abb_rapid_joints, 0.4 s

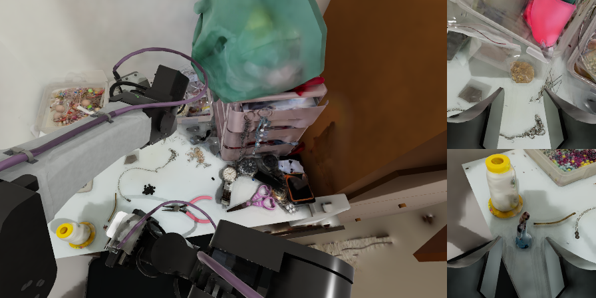R joints 58 119 28 82 -4 -1, 220 151 30, 46 87 -16, 88 -47 0, 51. L joints -28 122 90 -31 -35 -48, 463 74 51, 60 34 -73, 49 -87 -1, 47. Camera 122 -27 564, 46 -14 -88, -16 -98 8
T_ROB_R: MoveAbsJ [58.3,119.4,28.2,81.9,-3.6,-0.5], vmax, fine, tool0;
T_ROB_R: g_MoveTo 51.4;
T_ROB_L: MoveAbsJ [-27.6,122.2,90.4,-31.3,-35.4,-47.8], vmax, fine, tool0;
T_ROB_L: g_MoveTo 47.1;

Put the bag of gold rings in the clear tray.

T_ROB_R: MoveAbsJ [55.3,99.1,17.6,71.3,-4.6,-0.7], vmax, fine, tool0;
T_ROB_R: g_MoveTo 52.2;
T_ROB_L: MoveAbsJ [-26.2,125.3,87.8,-23.1,-35.5,-44.5], vmax, fine, tool0;
T_ROB_L: g_MoveTo 47.8;
